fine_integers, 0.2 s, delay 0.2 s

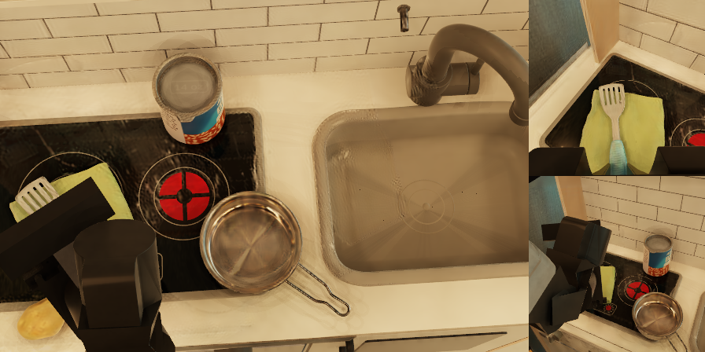R 333 49 31, 65 40 -65, 52 -86 -1, 16. Camera 180 -101 811, 29 -2 -96, -7 -100 0
33260,4945,3095,-25630,-7042,-11727,1616

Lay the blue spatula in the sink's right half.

35357,2980,8735,-25684,-7008,-11838,0
